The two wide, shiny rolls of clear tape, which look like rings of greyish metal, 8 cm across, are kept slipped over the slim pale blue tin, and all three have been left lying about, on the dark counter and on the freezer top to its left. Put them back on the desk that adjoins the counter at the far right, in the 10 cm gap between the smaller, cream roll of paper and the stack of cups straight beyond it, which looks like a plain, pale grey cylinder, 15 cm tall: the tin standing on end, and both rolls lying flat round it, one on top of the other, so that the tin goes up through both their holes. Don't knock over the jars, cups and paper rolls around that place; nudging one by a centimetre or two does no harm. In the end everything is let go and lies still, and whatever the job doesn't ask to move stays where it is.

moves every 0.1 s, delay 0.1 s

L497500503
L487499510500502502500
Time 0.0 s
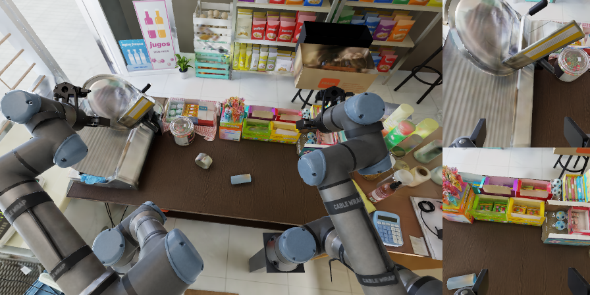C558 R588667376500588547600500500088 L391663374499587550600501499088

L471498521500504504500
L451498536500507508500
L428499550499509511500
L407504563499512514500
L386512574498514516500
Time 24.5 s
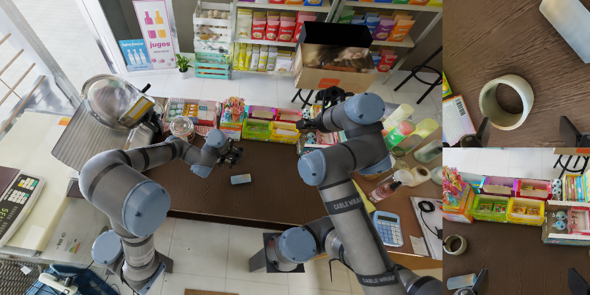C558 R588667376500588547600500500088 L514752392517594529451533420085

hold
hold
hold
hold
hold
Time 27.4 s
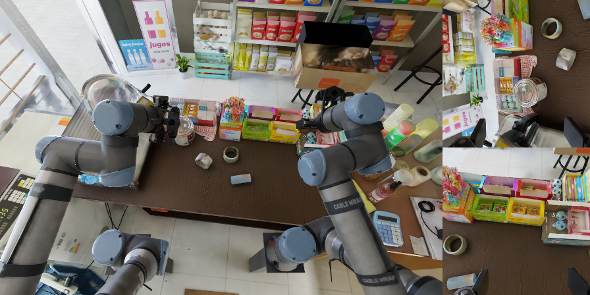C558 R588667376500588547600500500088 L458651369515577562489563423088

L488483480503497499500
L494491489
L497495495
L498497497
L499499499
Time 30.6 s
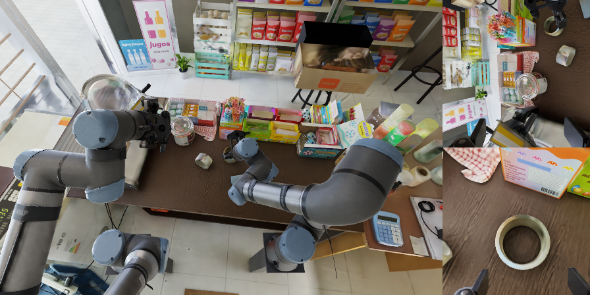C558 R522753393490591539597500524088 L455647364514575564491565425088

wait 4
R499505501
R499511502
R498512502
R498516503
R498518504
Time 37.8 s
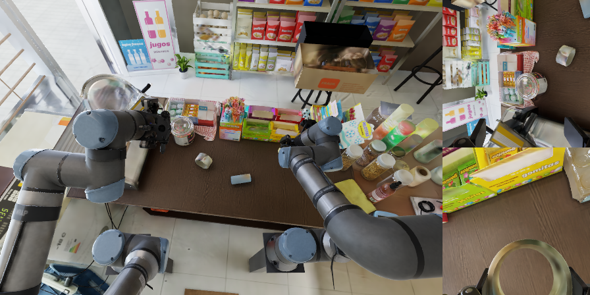C558 R587735390479595523589528464082 L455647364514575564491565425088

hold
R505499501
R519493503502502500490
R541484506505504498490
R568474506508506497490
R596463503511509495490
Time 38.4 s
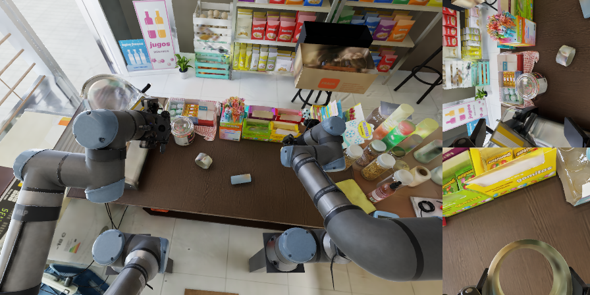C558 R594732391481595525588528462082 L455647364514575564491565425088

R621453496513512492490
R600461494510510493490
R615455483511511491490
R627449469511512489490
R603459471508510490490
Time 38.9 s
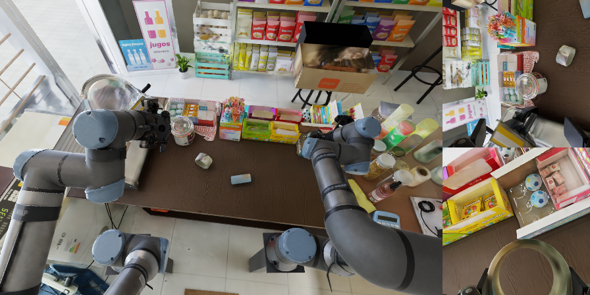C558 R626720391491592538585527456082 L455647364514575564491565425088

R615452457508512488490
R621448442508513486490
R597458451506510489490
R601454438506511487490
R597454430505511487490
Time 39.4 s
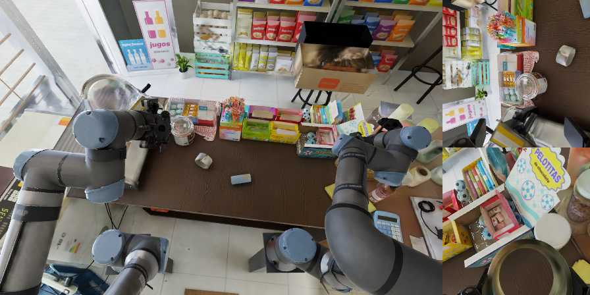C558 R661706379507588546582521447082 L455647364514575564491565425088

R594454424504511486490
R583457426503511487490
R563466439502508490490
R541477458501506493490
R523486475500503496490
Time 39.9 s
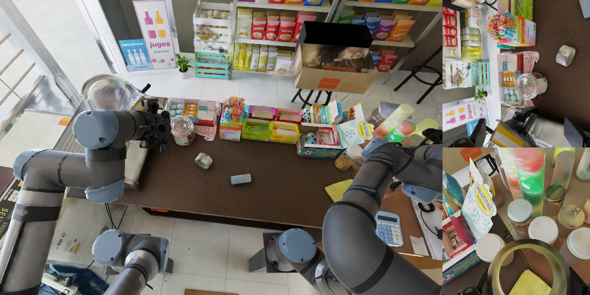C558 R686693359523585548578514439082 L455647364514575564491565425088

R511493488
R505497495
R502498498
hold
hold
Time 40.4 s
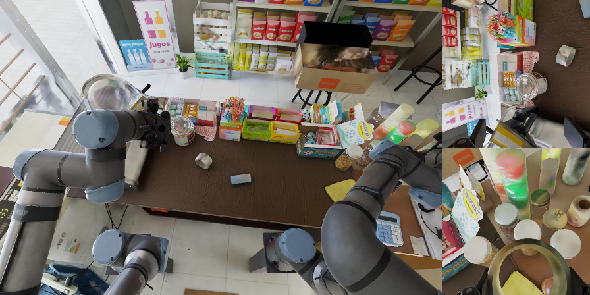C558 R689692356525584548578512438082 L455647364514575564491565425088

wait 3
R503500503500499500490
R513500509498496499490
R528501519497492499490
R547504531494487499490
R566509542492482498490
R583518551491477498490
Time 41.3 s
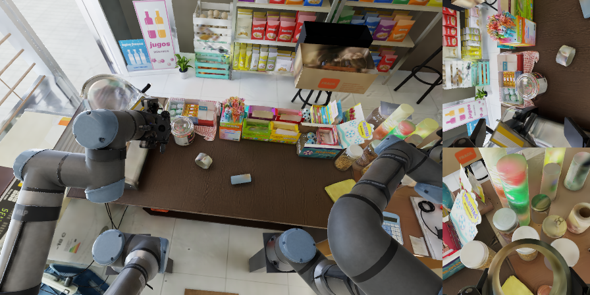C558 R697691362522585547582509444082 L455647364514575564491565425088

R597530557490473498490
R607544559491470498490
R584539545493476498490
R587551543494475499490
R587563540494474499490
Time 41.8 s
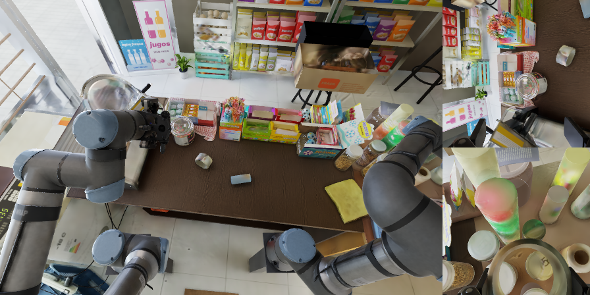C558 R724700379512589544595503468082 L455647364514575564491565425088

R592576539495472499490
R572564529496477499490
R569571525497477499490
R562574520497478499490
R557576517498479500490
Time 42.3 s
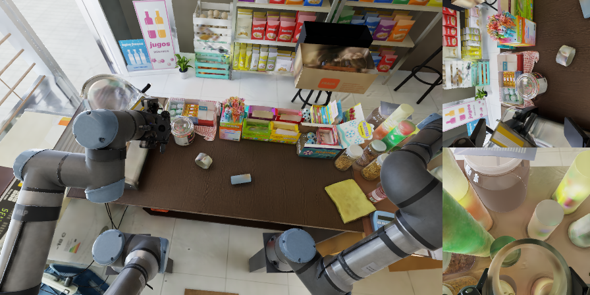C558 R747720390503591541600500493082 L455647364514575564491565425088

R549572513499482500490
R537558509499486500490
R524540505500491500490
R514525502500495500490
R507514501
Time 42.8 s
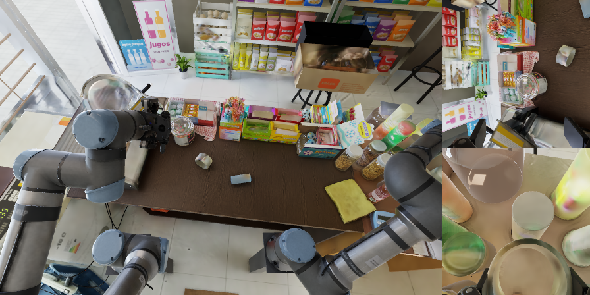C558 R759737394497591540600499509082 L455647364514575564491565425088

R503508500
R501505500
R500504500
R500503500
hold
